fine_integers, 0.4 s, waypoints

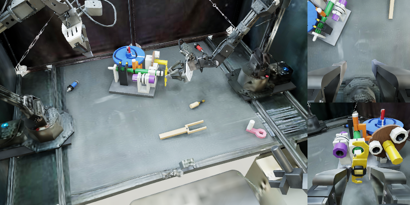R 104 -83 93, 40 81 -42, 88 -48 -8, 28. L 19 237 351, 0 -38 -93, -100 0 0, 39. Camera -712 228 864, 64 -19 -74, -29 -96 0
10363,-8335,9272,-19496,-10896,-11733,2847,1934,23727,35097,20093,-20080,3918,3925

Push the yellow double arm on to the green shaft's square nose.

10545,-8243,9459,-19433,-11064,-11905,0,1934,23730,35084,20114,-20079,3900,3909
